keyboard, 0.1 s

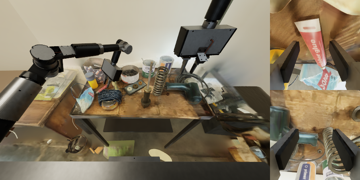R 227 239 330, 1 100 -1, -100 1 -8, 39. L -209 472 483, -42 86 -28, 67 9 -74, 36. Base. Head 0 48. Camera 496, 0 74 67, 100 0 0

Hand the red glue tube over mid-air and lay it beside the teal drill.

R> x1 L> a1 f1 s1 x1
